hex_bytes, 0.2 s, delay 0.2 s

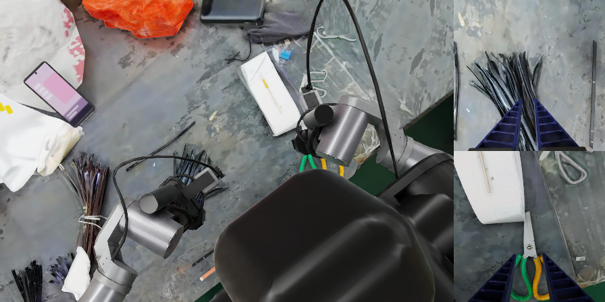R 208 1124 219, -6 98 17, 95 0 32, 42. L -73 1110 85, 30 91 28, 61 4 -79, 20. Camera 1173, 0 99 17, 100 0 0

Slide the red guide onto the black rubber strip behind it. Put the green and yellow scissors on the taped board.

7EF8058578008008009697F398480C7EB8297EBCBE
